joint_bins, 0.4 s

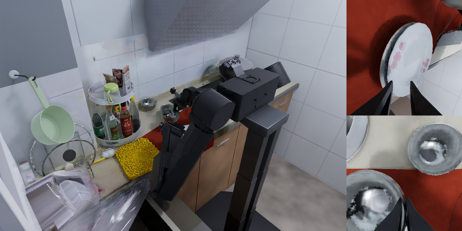R joints -46 18 67 -101 -49 -60 67, 467 -19 107, 46 24 -86, 18 -97 -18, 6. L joints 8 -30 -34 121 81 46 -58, 297 74 65, 14 -71 -69, 7 -69 72, 25. Camera -441 762 890, 63 -53 -56, -64 -76 0

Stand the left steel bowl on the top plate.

134 142 144 95 142 114 135 0 125 116 139 137 136 128 121 66
